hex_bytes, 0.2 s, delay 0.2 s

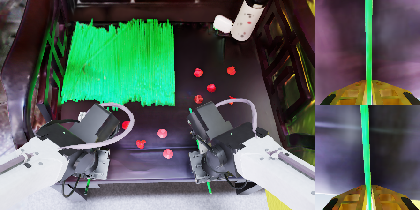R 157 711 161, 0 100 6, 98 -1 18, 4. L -117 710 171, 2 99 15, 99 0 -12, 4. Camera 726, 5 91 42, 100 -6 0

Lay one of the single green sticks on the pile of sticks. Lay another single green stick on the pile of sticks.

83580A6B6800800800FFF82080677F7FA80481CFFF
